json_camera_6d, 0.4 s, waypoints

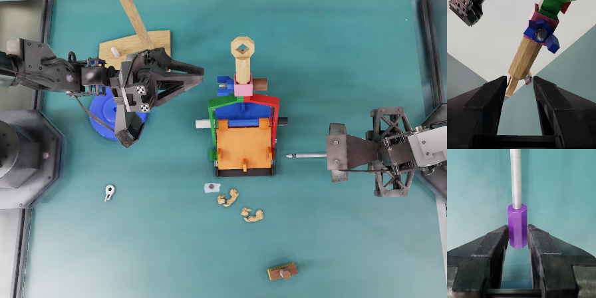R 289 8 743, 4 5 100, -3 -100 5, 14. L -44 -116 616, 100 -1 -9, 7 -57 82, 20. Camera 792, -5 -22 -97
{"right": {"position": [0.289, 0.008, 0.743], "rotation": [-0.999, 0.028, 0.041, -0.026, -0.998, 0.052], "gripper": 0.014}, "left": {"position": [-0.044, -0.116, 0.616], "rotation": [0.063, 0.819, 0.570, 0.068, -0.574, 0.816], "gripper": 0.020}}

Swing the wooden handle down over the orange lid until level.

{"right": {"position": [0.288, 0.008, 0.742], "rotation": [-0.999, 0.027, 0.040, -0.025, -0.998, 0.052], "gripper": 0.000}, "left": {"position": [-0.045, -0.124, 0.603], "rotation": [0.064, 0.987, 0.146, 0.112, -0.152, 0.982], "gripper": 0.019}}
